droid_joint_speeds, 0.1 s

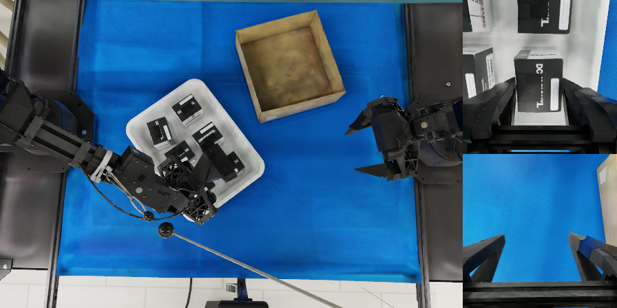R joints 12 -43 57 1 42 -1, -55 -226 163, -12 56 -82, 98 22 1, 69. L joints -27 12 24 19 49 -76, -127 100 53, 18 -20 -96, -78 -62 -1, 47. Camera -199 18 877, 18 1 -98, 3 -100 -1

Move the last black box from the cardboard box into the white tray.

[0.00, 0.00, 0.00, 0.00, 0.00, 0.00, 0.01, 0.00, 0.00, 0.01, 0.03, 0.00, -0.01, 0.37]
